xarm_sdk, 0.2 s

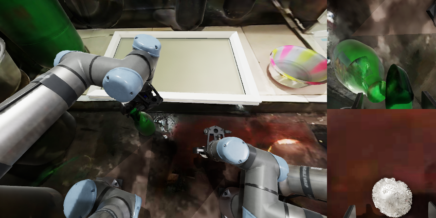R 225 -180 55, 18 0 -98, 0 -100 0, 88. L 334 168 247, -17 30 -94, -68 65 34, 74. Camera 74 0 754, 49 7 -87, 7 -100 -4
right.set_servo_cartesian([224.8, -180.2, 55.1, -179.9, -10.3, 0.1])
right.set_gripper_position(850)
left.set_servo_cartesian([333.8, 168.2, 247.4, 160.3, 5.5, -135.8])
left.set_gripper_position(719)

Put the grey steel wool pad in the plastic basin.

right.set_servo_cartesian([230.8, -183.1, 19.7, -179.8, -10.2, 0.1])
left.set_servo_cartesian([343.9, 150.2, 303.0, 160.3, 5.5, -135.8])
left.set_gripper_position(850)
